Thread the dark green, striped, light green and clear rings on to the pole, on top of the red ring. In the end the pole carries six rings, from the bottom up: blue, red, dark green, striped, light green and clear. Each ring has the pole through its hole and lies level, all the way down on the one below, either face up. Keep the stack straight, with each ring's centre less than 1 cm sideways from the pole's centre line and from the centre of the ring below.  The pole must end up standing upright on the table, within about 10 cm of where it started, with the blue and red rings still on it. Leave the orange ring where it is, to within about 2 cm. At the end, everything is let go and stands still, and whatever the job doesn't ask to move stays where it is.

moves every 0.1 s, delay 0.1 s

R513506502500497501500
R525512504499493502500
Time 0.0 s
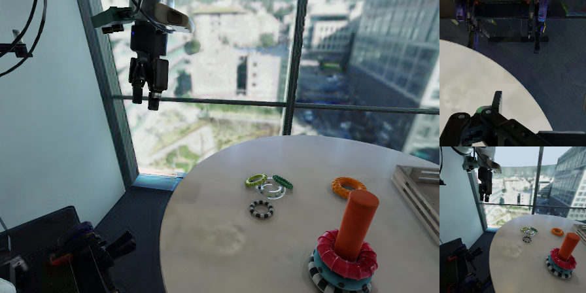C528 R456545383484596475437509577087e394442313

R534515506499486503500
R541516507498480505500
R542515509498476506500
R542514510497474507500
R541513510497473507500
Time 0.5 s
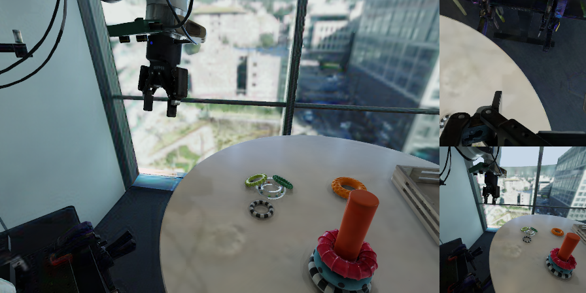C528 R465550384485595471423507564087e401443318

R540512510497472507500
R540511509497472507500
R540510509497472507500
R540509508497473507500
R539509508497473508500
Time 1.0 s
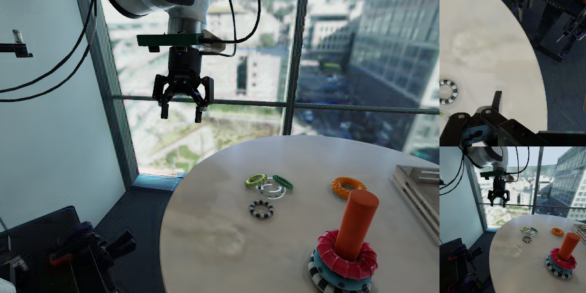C528 R477556387490593464406502534087e411447327

R539509508496473508500
R539509508496473508500
R539509508496473507500
R538509508496473507500
R538508508496473507500
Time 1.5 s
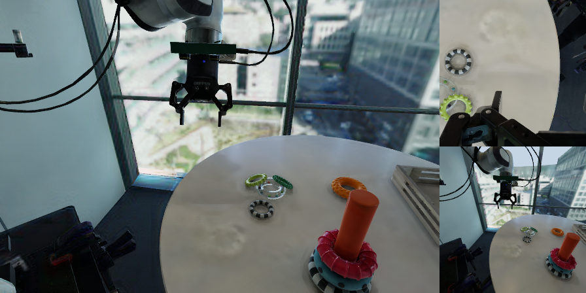C528 R488560389496591459400495500087e419451333

R538508509496473508500
R539508509497472508500
R539509510497472508500
R539509511497473507500
R539510512498473507500
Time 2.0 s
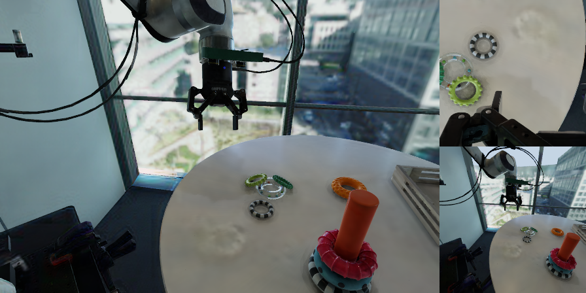C528 R500564391503589455407486467087e425455338

R540510513498472507500
R540511513499472507500
R540511513499472507500
R540511513499473507500
R540510513498473506500
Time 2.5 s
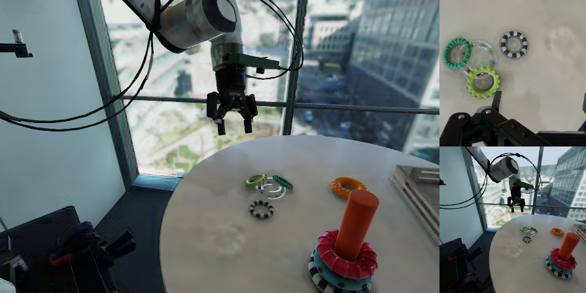C528 R511568393511588454424478439087e431460341

R540511514498472506500
R539511514498472507500
R539512513499472507500
R539513512499472507500
R540513512499472507500
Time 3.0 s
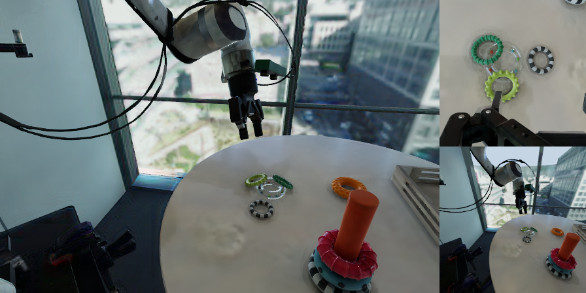C528 R522572396519588457451470418087e436465343

R539516511499476506500
R537517510499480505500
R534517509500484504500
R526512508500489503500
R522511507501493502500
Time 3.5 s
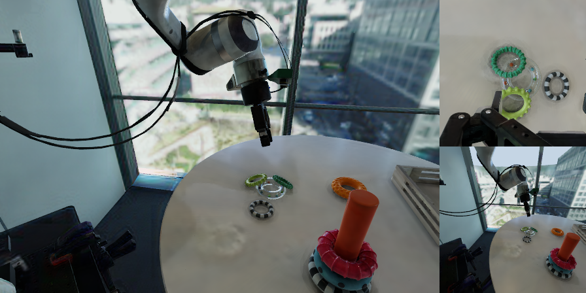C528 R533578397524589460475466409087e442469344

R519510506501495501500
R517510505501496500500
R516510504501497500500
R515510503
R515509503
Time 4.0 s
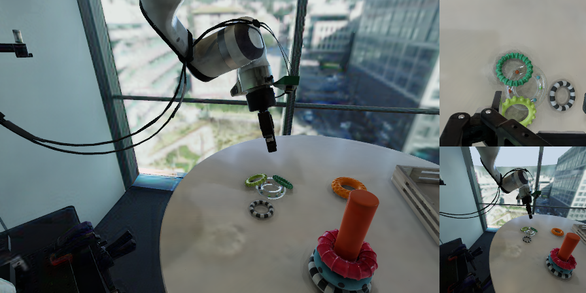C528 R536581397524589461479465409087e444473344

R516508503
R515507503
R514505503
R512503504
R511501504
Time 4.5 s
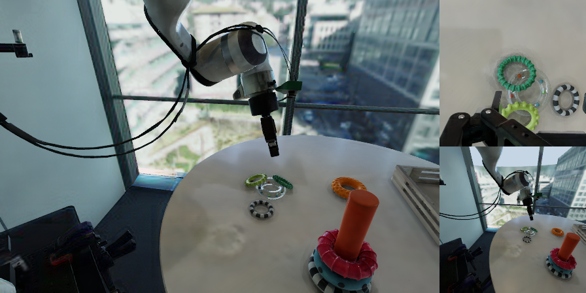C528 R538584396524589461479465409087e446474345

R511500504
R509500503
R506501502
R503501502
hold
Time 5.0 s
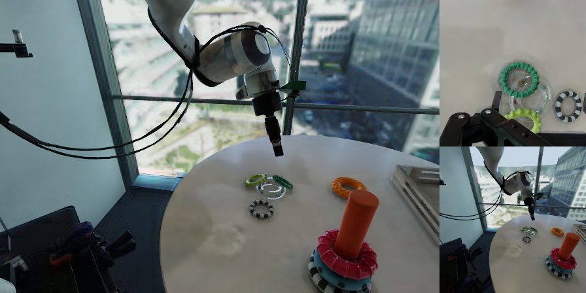C528 R541584397525589462480466408087e447476345

hold
R498500501
hold
hold
R499499498
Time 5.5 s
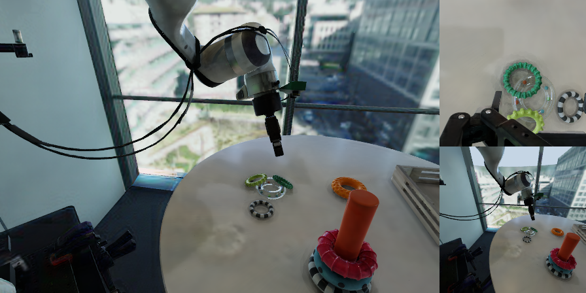C528 R541585398525589462481466408087e448477345

R499499498
R499499498
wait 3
R501512500
R504525502
R507536500
R511541500
R512534499
R513528498501502497500
R513521497501502497500
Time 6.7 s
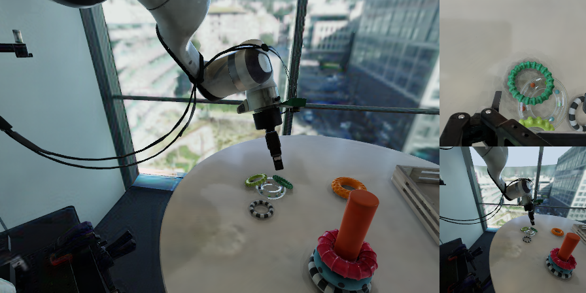C528 R541596396524589462483465408087e450481346

R512517498501502497500
R510513499501502497500
R509511499501502497500
R508511499501502497500
R508511499501502498500
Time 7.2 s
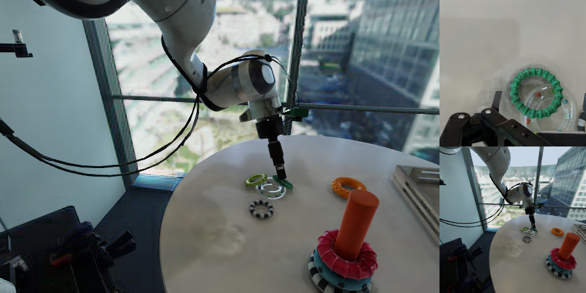C528 R543601395524589462483465408087e452484346

R508511498501502498500
R508511498501502498500
R508511498501502497500
R508508500501502497500
R507506501501502497500
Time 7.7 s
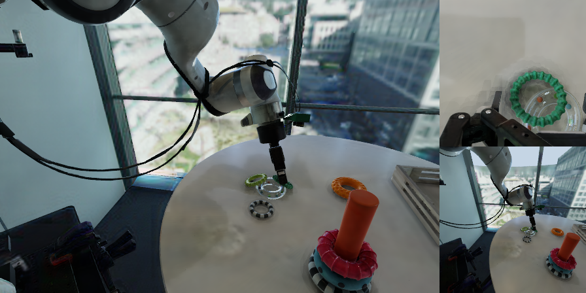C528 R544604394524589462483466408087e453485346

R506504502501502498500
R505502502
R505502502
R505502502
R504503501500501498460
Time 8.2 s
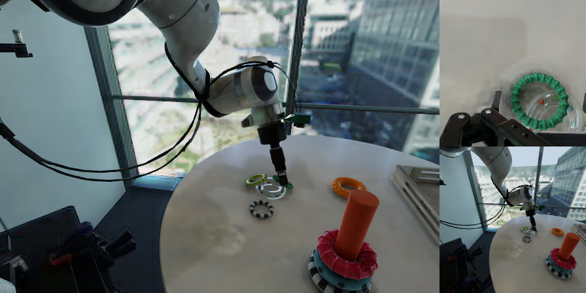C528 R545604394525589463482466408087e454486346

R503502501500501498460
R502502501500500499460
R501500501499500499460
R500500500499500499460
R499500500499500500460
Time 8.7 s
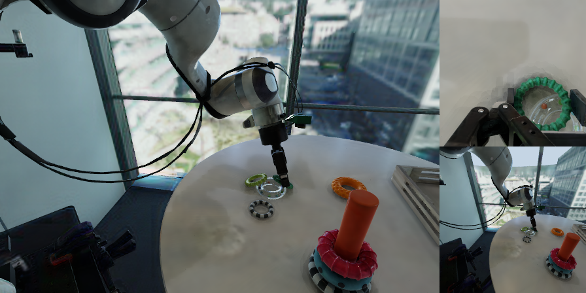C528 R546605394526589463481467408063e454487347

R499500500500500500460
R499500500500500500460
hold
R499487496500502500490
R499473493499504499490
R500461486499510497490
R499451480498516495490
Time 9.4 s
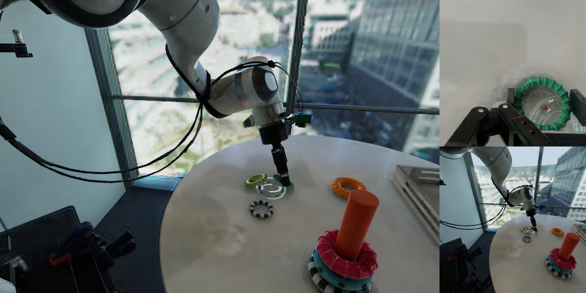C528 R547603394526589462478467408063e453486347

R497448473497521494490
R495449470497523493490
R493453468497524493490
R492456467498525493490
R492458466498526493490
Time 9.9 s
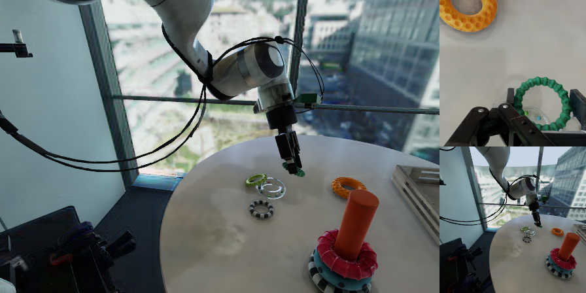C528 R549588385525584453453468418063e450480346

R492459464498526493490
R493460463498526493490
R493461463498525494490
R493463463498525494490
R493464463499525493490
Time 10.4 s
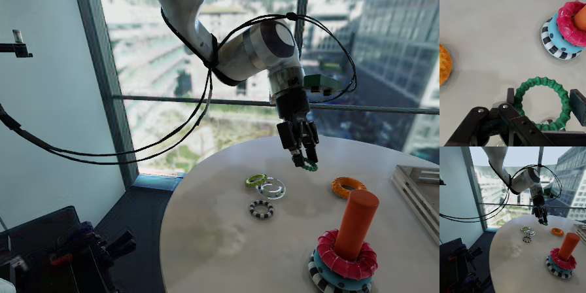C528 R551575372519580443427473437063e448476344

R492465463499526493490
R492466462499526493490
R492467461499526494490
R493468461499526494490
R493469461499526493490
